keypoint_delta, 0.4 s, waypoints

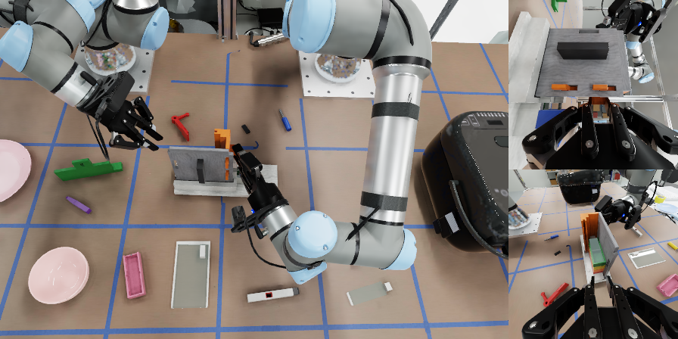R -191 661 421, 64 75 -16, -22 -1 -97, 27. L 4 671 405, -49 -2 87, 0 -100 -2, 29. Camera 823, 6 88 47, 100 -7 0

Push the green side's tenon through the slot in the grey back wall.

R500501501501499503499499495 L500500500500487499500512499
